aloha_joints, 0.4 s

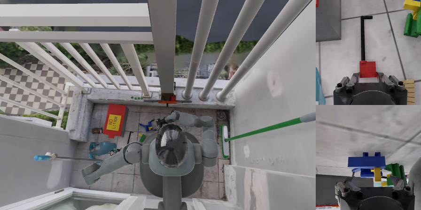R joints -20 80 -71 51 -149 -21 34, 256 200 65, -26 82 -51, -95 -30 1, 84. L joints 116 -34 -9 -89 -48 -4 -12, 39 426 13, 36 -1 -93, -16 -99 -5, 39. Camera -11 6 1834, 26 7 -96, 4 -100 -7
[2.032, -0.597, -0.162, -1.561, -0.837, -0.068, -0.207, 0.40, -0.352, 1.398, -1.246, 0.887, -2.604, -0.360, 0.588, 0.87]

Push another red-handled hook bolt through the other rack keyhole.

[2.188, -0.493, -0.245, -1.697, -0.918, -0.100, -0.254, 0.00, -0.352, 1.398, -1.246, 0.887, -2.604, -0.360, 0.588, 0.87]
